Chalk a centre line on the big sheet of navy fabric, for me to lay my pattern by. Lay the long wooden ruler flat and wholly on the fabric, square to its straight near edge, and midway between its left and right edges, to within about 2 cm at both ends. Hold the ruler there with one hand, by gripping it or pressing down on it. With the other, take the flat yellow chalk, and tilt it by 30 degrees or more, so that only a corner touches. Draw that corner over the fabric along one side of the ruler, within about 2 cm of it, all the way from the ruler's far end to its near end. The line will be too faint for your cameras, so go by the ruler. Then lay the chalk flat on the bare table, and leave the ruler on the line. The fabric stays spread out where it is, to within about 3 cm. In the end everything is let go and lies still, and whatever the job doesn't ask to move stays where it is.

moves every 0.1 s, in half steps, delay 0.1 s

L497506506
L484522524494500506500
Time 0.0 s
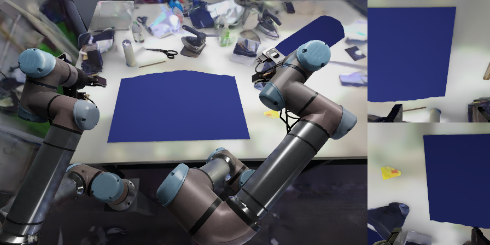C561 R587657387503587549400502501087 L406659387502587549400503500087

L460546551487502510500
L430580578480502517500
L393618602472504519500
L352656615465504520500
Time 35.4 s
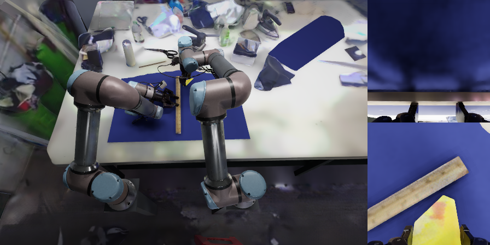C561 R505751468503600498550500587063 L491757434587549501499499600050

R499498454 L497508499
R499498452498500497490 L497508499
R498500450 L497508499
R498498450 L497508499
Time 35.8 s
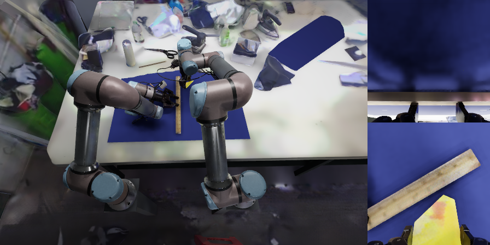C561 R505751462505600497550500587063 L491757434587549501499499600050

R498498450 L497508499
R500498456499500498490 L497508499
R500498456 L497508499
R500498456498500497490 L497508499
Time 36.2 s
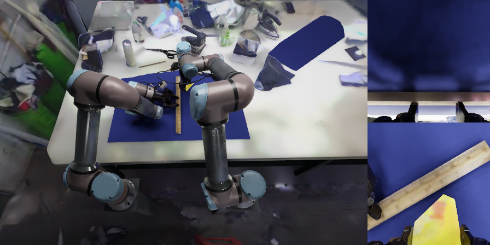C561 R505751457506600496550500587063 L491757434587549501499499600050

R500498453 L497508499
R499498452 L497508499
R498498450498500497490 L497508499
R498498450 L497508499
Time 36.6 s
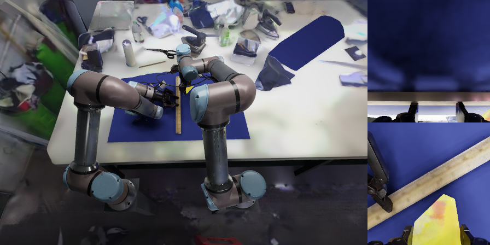C561 R505751451507600496550500587063 L491757434587549501499499600050

R499498454 L497508499
R500498456500500496490 L497508499
R499498454 L497508499
R499498454 L497508499
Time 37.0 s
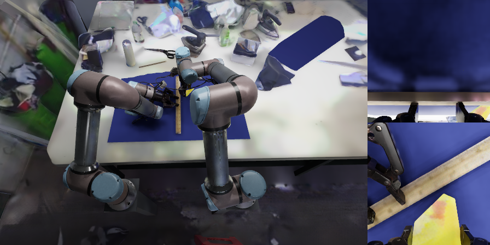C561 R505751446508600495549500587063 L491757434587549501499499600050

R499498452 L497508499
R498498450498500497490 L497508499
R500498449 L497508499
R500498456 L497508499
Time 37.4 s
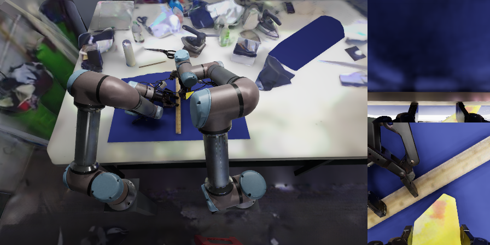C561 R505751440509599495549500587063 L491757434587549501499499600050

R500498456 L497508499
R500498456499500498490 L497508499
R499498454 L497508499
R499498452500500496490 L497508499
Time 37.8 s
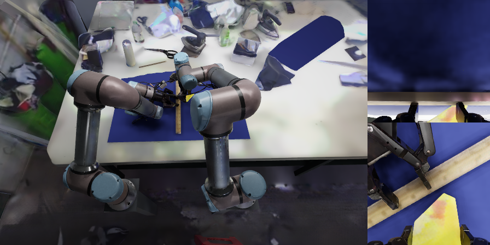C561 R505751435510599494549500587063 L491757434587549501499499600050

R498498450 L497508499
R500498449 L497508499
R500498456 L497508499
R500498456498500497490 L497508499
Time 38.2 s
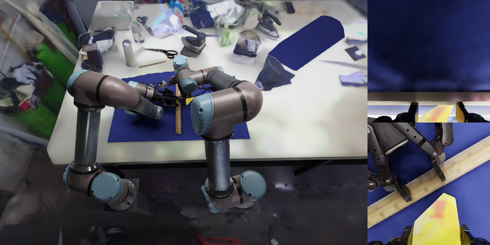C561 R505751429512599493549500587063 L491757434587549501499499600050

R500498456 L497508499
R500500453 L497508499
R500500449 L497508499
R500500449498500497490 L497508499
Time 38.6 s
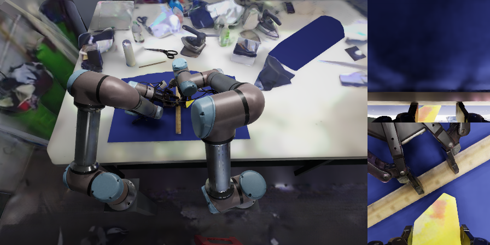C561 R506751424513599493549500587063 L491757434587549501499499600050

R500500449 L497508499
R500498456 L497508499
R499498454 L497508499
R499498454498500497490 L497508499
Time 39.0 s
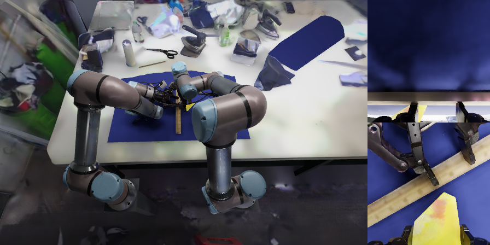C561 R506752418514599492549500587063 L491757434587549501499499600050

R498498453 L497508499
R499498452 L497508499
R500500449 L497508499
R500500449498500497490 L497508499
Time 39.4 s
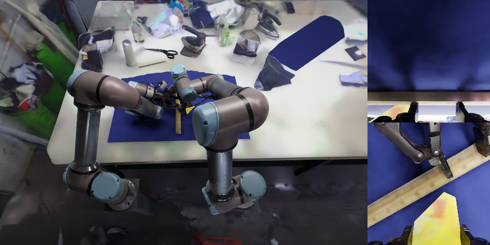C561 R506751413515598491549500587063 L491757434587549501499499600050

R500500456 L497508499
R500498456 L497508499
R500498456 L497508499
R500498453500500496490 L497508499
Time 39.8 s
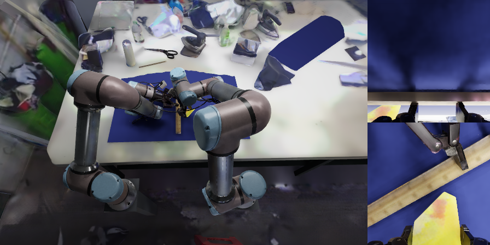C561 R506752407516598490549501587063 L491757434587549501499499600050

R501498451 L497508499
R500500449 L497508499
R500500449 L497508499
R500500456499500498490 L497508499
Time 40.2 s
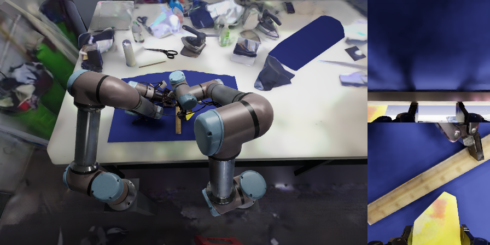C561 R506751401518598490549500587063 L491757434587549501499499600050

R500500456 L497508499
R500498456498500497490 L497508499
R499498452 L497508499
R500498449 L497508499
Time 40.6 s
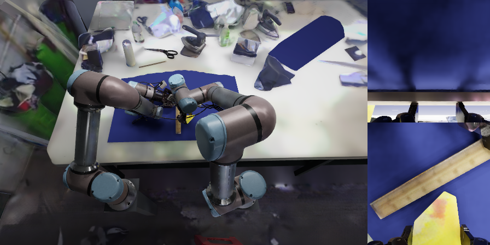C561 R506752396518598490549500587063 L491757434587549501499499600050

R500500449498500497490 L497508499
R500500449 L497508499
R500500456 L497508499
R501500455498500497490 L497508499
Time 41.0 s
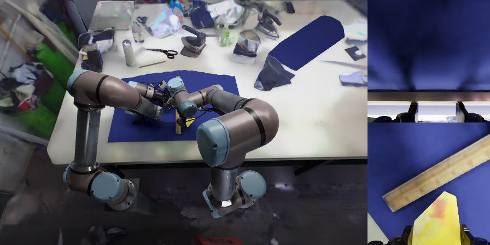C561 R506752390520597489549500587063 L491757434587549501499499600050

R500500453 L497508499
R501500451 L497508499
R501500451498500497490 L497508499
R500500449 L497508499
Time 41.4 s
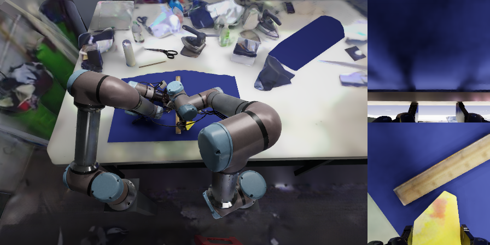C561 R506752385521597488549500587063 L491757434587549501499499600050

R500500449 L497508499
R500500456498500497490 L497508499
R501500455 L497508499
R501498455 L497508499
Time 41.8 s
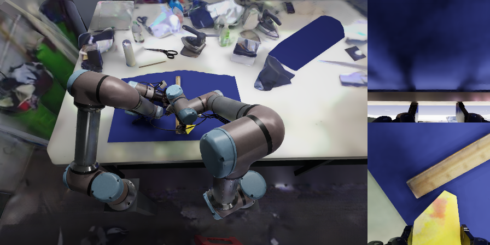C561 R506752379522597487549500587063 L491757434587549501499499600050

R501500451498500497490 L497508499
R501500451 L497508499
R501500451 L497508499
R499500452500500496490 L497508499
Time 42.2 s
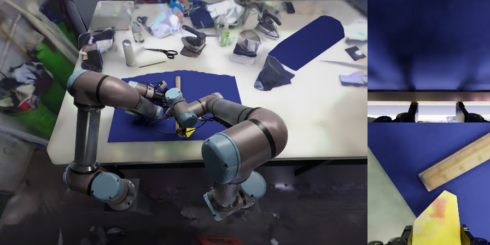C561 R506752374523596487549500587063 L491757434587549501499499600050

R500500453 L497508499
R499500459 L497508499
R501500462 L497508499
R501500469 L497508499
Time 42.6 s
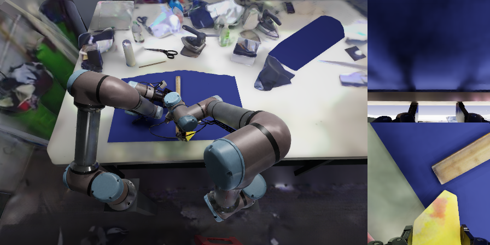C561 R507752369524596486549500587063 L491757434587549501499499600050

R502500476 L497508499
R501490481 L497508499
R500480484 L497508499
R499468487 L497508499
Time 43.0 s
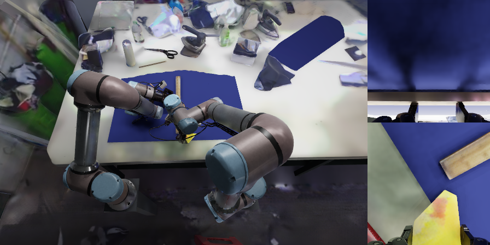C561 R507751366525596486549500587063 L491757434587549501499499600050

R499460487 L497508499
R498454489 L497508499
R498458492 L497508499
R497468495 L497508499
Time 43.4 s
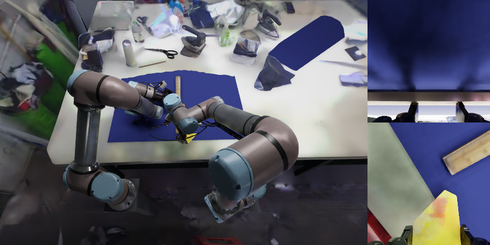C561 R507747364525596486549500587063 L491757434587549501499499600050

R498480497 L497508499
R499488498 L497508499
R500492500 L497508499
R498496501 L497508499
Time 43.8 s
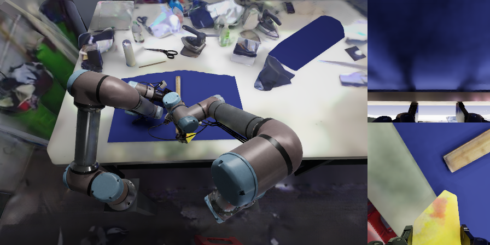C561 R507745363525596486549500587063 L491757434587549501499499600050

L497508499
L497508499
L497508499
L497508499
L497508499
L497508499
L497508499
L497508499
R495506496501494506490 L497506499
R492512491502488515490 L497506499
R485520483505478525490 L497500499
R481526479508472533490 L497496499
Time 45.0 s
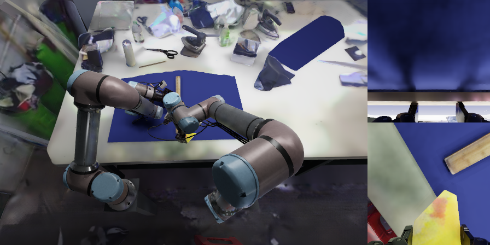C561 R506745363522597488547500588063 L491757434587549501499499600050

R483524480507474531490 L497496499
R481526479509472534490 L497490499
R480526477510470536490 L497484499
R482524481507474531490 L497482499
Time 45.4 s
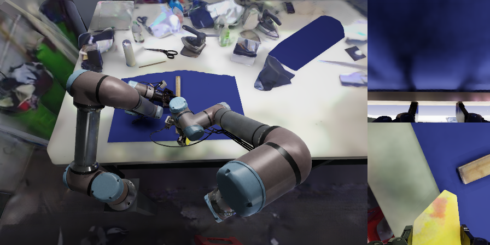C561 R503748361510599492537503593063 L491757434587550501499500600050

R480524477509472534490 L496478500500500500505
R479526475509470534490 L493476500500500500505
R481524479508474530490 L493480500500500500505
R480526477509470534490 L491478501500500500511
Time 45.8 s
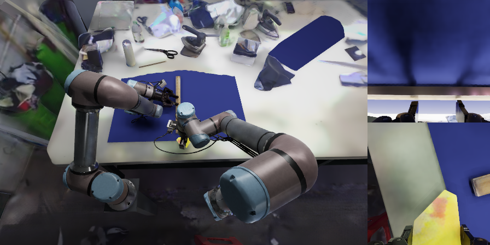C561 R501750358497600496525504597063 L491755434587550501499500600052

R480526477510468536490 L488476500500500500507
R482522481508472533490 L490478499500500500506
R481524479509472534490 L488476500500500500512
R480526477509470534490 L486474499500500500507
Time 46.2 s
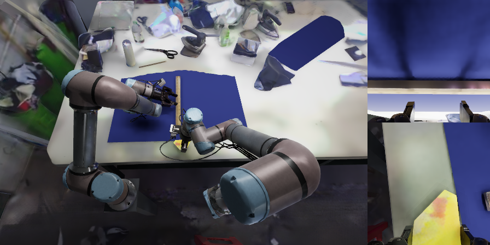C561 R498753356483598499512504599063 L490753434587550501499500600061

R484522481507476528490 L488478500500500500506
R486524485506480522490 L487476498500500500512
R490528487505486516490 L486474499500498500508
R494530490502490511490 L485472497500498500512
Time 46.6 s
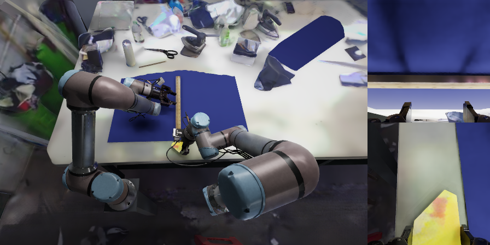C561 R496756354471596499502501600063 L488750434587550501499500600067

R496534493501494506490 L483470498500500500512
R500530496 L483470498500500500514
R501528497 L481468499500500500512
R501520497 L484474500500500500509
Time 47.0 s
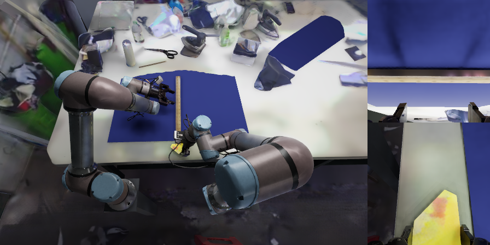C561 R495759353468595499498500600063 L487747434587550501499500600079

R502514499 L487478498500500500508
R502508499500500500514 L490484499
R502504499500500500513 L495490499
R502502499500500500513 L497492499
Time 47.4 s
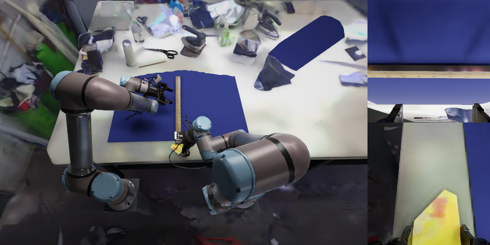C561 R495761353467595499498500600063 L485744434587550501499500600087

R501502497498500501513 L497496499
R501490497498500501508
R501478497
R502476499
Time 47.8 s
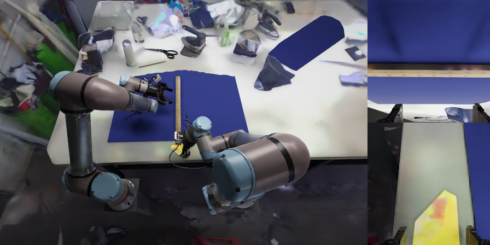C561 R495761353467594499498500600076 L485744434587550501499500600087

R501468502500500500506
R501466502500500500506
R501464502502500499506
R499464503502500499506
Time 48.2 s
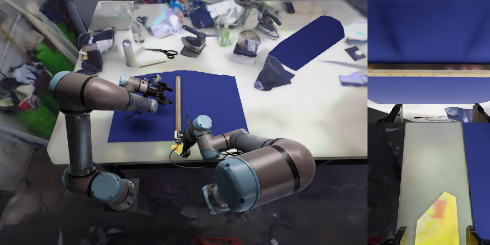C561 R496758353467594499498501600078 L484744434587550501499500600087

R499464503
R498466501
R498470501
R500472500
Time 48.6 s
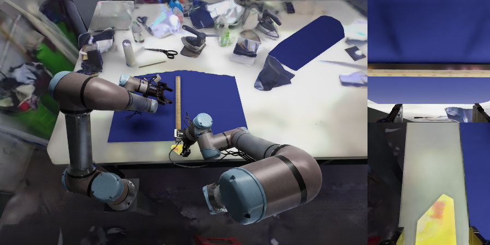C561 R496754353467595499498500600082 L484744434587550501499500600087

R500474500
R500480500
R500482500500500500505
R498484501500500500505
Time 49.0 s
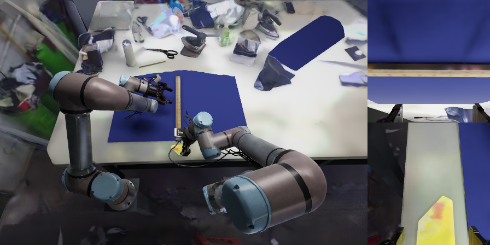C561 R496751353467595499498500600082 L484744434587550501499500600087

R498484501500500500505
R499484503500500500505
R498484501
R498486501
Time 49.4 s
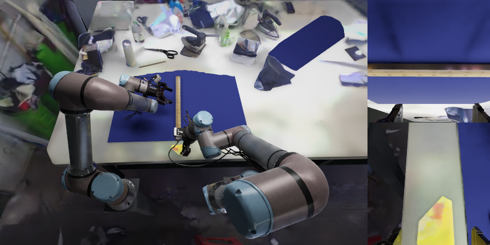C561 R496749353467595499498500600087 L484744434587550501499500600087

R500486500
R500488500
R500488500
R499488503
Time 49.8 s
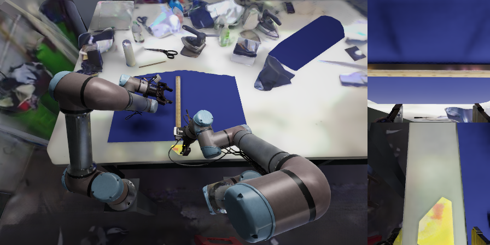C561 R496748353467595499498501600087 L484744434587550501499500600087

R499488503
R499490503
R499490503
R498490501
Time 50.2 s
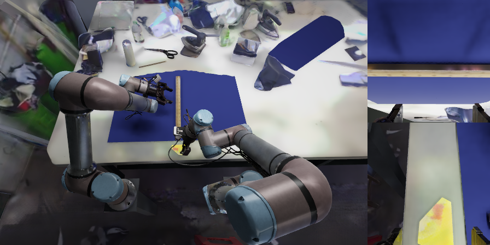C561 R496747353467595499498501600087 L484744434587550501499500600087

R498490501
R498488501
R500490500
R500492500
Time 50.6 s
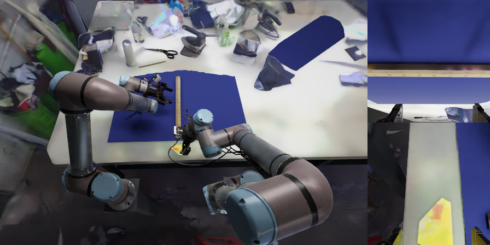C561 R495746353467595499498501600087 L484744434587550501499500600087

R500494500
R498496501
R499496503
hold
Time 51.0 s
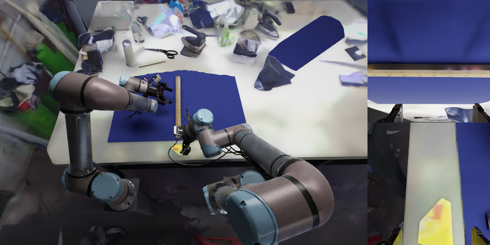C561 R496745353467595499498500600087 L484744434587550501499500600087

hold
hold
hold
hold
hold
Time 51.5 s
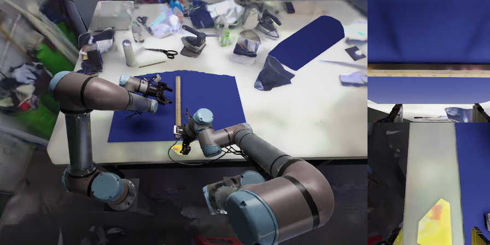C561 R495745353467595499498500600087 L484744434587550501499500600087

hold
hold
hold
hold
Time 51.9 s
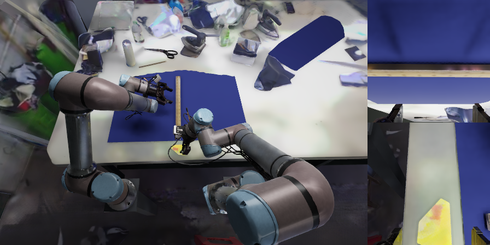C561 R495745353467595499498500600087 L485744434587550501499500600087

hold
hold
hold
hold
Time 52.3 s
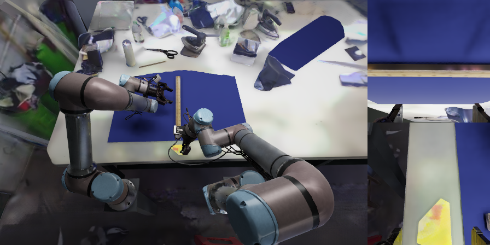C561 R495745353467595499498500600087 L485744434587550501499500600087

done
